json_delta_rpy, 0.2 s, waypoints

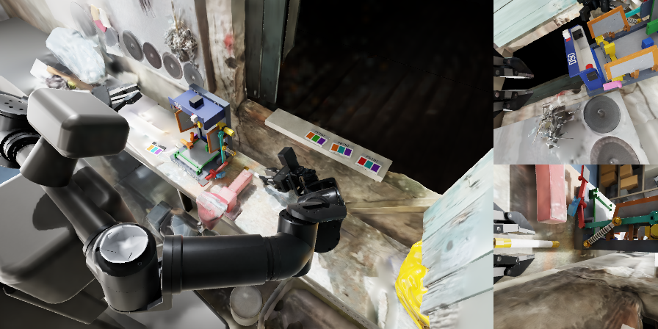R 511 -126 36, -1 87 -50, 100 2 0, 29. L 321 261 330, 84 -51 17, 44 83 34, 18. Camera 12 -461 824, 48 41 -77, 65 -76 0

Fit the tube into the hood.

{"right": {"position": {"x": -0.7, "y": 6.8, "z": -4.6}, "rotation": {"roll": -0.1, "pitch": 0.2, "yaw": 0.1}, "grip": 0.26}, "left": {"position": {"x": 0.1, "y": 0.0, "z": -0.1}, "grip": 0.17}}
